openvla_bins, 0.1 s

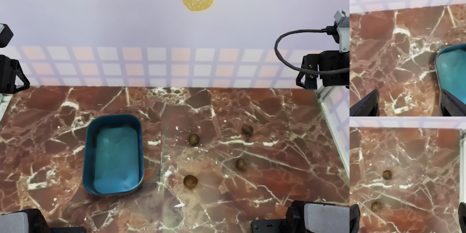R 320 -79 531, -3 10 99, 100 -2 3, 98. L -352 -72 527, 4 10 99, 100 7 -5, 58. Camera 697, 3 -55 -84

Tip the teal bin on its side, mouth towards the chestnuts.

115 137 130 129 128 127 255 139 131 140 129 143 143 151
